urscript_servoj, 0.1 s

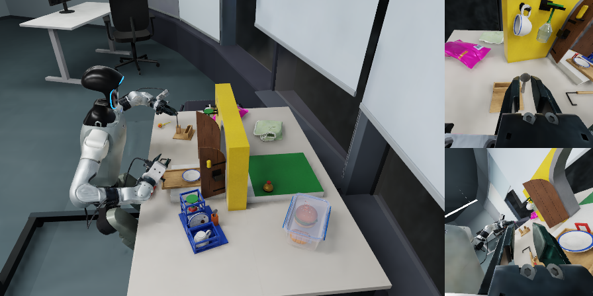R joints 6 -66 18 -22 92 -8 52, 218 -100 177, 42 87 28, 79 -20 -58, 25. L joints 20 51 51 -10 -48 36 -53, 242 326 137, 87 -37 -33, -35 -93 13, 17. Camera 367 -1108 909, 6 82 -57, 100 -8 0
servoj([0.1093, -1.1467, 0.3127, -0.3842, 1.5973, -0.1310, 0.9025]) # right
rq_move(178) # right
servoj([0.3464, 0.8975, 0.8840, -0.1716, -0.8386, 0.6298, -0.9265]) # left
rq_move(204) # left

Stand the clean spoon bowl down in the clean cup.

rq_move(174) # right
servoj([0.3031, 0.8507, 0.8358, -0.1731, -0.9353, 0.6594, -0.9948]) # left
rq_move(255) # left
